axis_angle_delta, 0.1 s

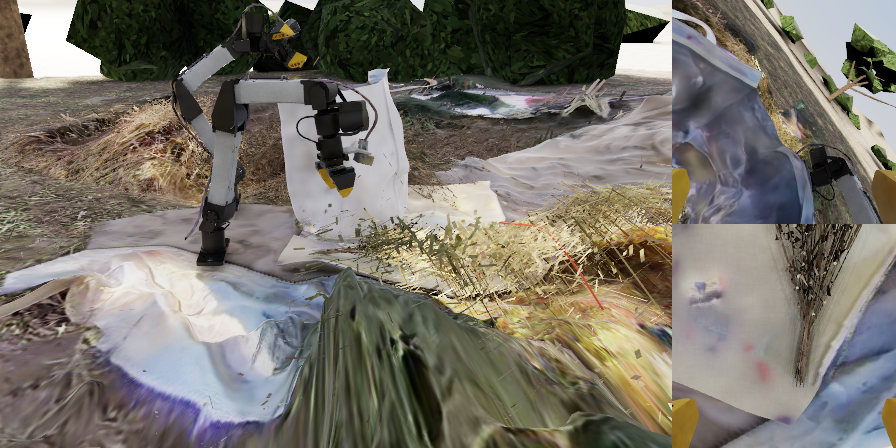R 328 -367 221, 18 4 -98, 24 -97 0, 93. L 234 186 540, 76 -64 0, -41 -48 77, 93. Camera 210 -1986 628, 7 95 -29, 100 -7 1

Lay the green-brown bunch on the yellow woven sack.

right position: 0.0 -0.3 1.8; rotation: 0.01 -0.93 -0.38 3.8; gripper: 9.4
left position: 0.0 0.0 0.0; gripper: 9.4
